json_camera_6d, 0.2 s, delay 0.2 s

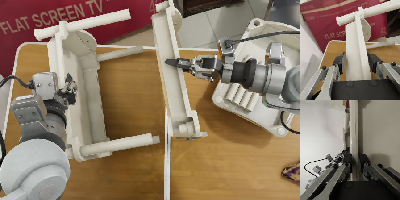R 48 -88 559, -95 -17 27, 24 19 95, 15. L -233 -57 591, -20 -54 82, 98 -15 14, 45. Camera 841, 0 -20 -98
{"right": {"position": [0.048, -0.088, 0.559], "rotation": [0.214, -0.967, 0.142, 0.239, 0.192, 0.952], "gripper": 0.015}, "left": {"position": [-0.233, -0.057, 0.591], "rotation": [-0.049, -0.826, -0.561, 0.978, -0.153, 0.140], "gripper": 0.045}}

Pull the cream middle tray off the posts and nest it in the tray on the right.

{"right": {"position": [0.027, -0.111, 0.498], "rotation": [0.262, -0.958, 0.114, 0.421, 0.220, 0.880], "gripper": 0.000}, "left": {"position": [-0.255, -0.053, 0.581], "rotation": [-0.212, -0.794, -0.569, 0.976, -0.203, -0.079], "gripper": 0.024}}
